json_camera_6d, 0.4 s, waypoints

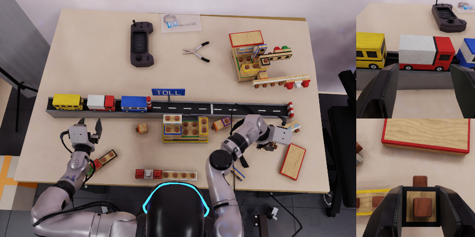R 342 97 946, 59 46 66, -32 89 -33, 31. L -297 8 892, 3 -82 58, 100 3 -1, 51. Camera 985, 0 -34 -94
{"right": {"position": [0.342, 0.097, 0.946], "rotation": [0.737, 0.015, -0.676, -0.324, 0.885, -0.333], "gripper": 0.031}, "left": {"position": [-0.297, 0.008, 0.892], "rotation": [0.006, -0.576, -0.817, 0.999, 0.031, -0.015], "gripper": 0.051}}

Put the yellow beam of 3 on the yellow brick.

{"right": {"position": [0.349, 0.085, 0.950], "rotation": [0.746, -0.028, -0.666, -0.265, 0.904, -0.335], "gripper": 0.000}, "left": {"position": [-0.297, 0.008, 0.892], "rotation": [0.006, -0.576, -0.818, 0.999, 0.031, -0.014], "gripper": 0.051}}
